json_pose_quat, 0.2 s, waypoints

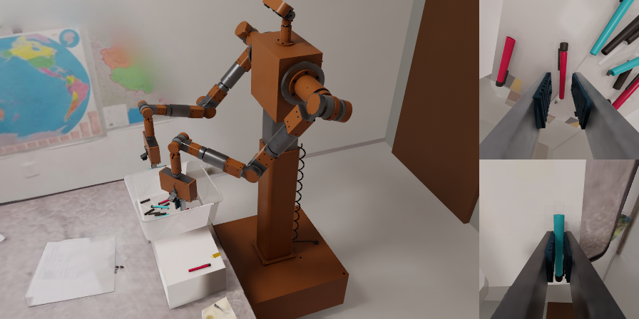R 512 -259 167, 0 0 -100, 1 -100 0, 8. L 466 69 178, -1 1 -100, 58 -82 -1, 21. Base. Camera 728 1519 1408, -28 -78 -56, -94 34 0
{"right": {"position": [0.512, -0.259, 0.167], "rotation": [0.000, 1.000, 0.005, 0.000], "gripper": 0.008}, "left": {"position": [0.466, 0.069, 0.178], "rotation": [0.006, -0.953, -0.303, 0.002], "gripper": 0.021}, "base": [0.000, 0.000, 0.000]}

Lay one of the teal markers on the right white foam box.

{"right": {"position": [0.511, -0.259, 0.167], "gripper": 0.000}, "left": {"position": [0.464, 0.063, 0.177], "rotation": [0.001, -0.953, -0.304, 0.005], "gripper": 0.022}}
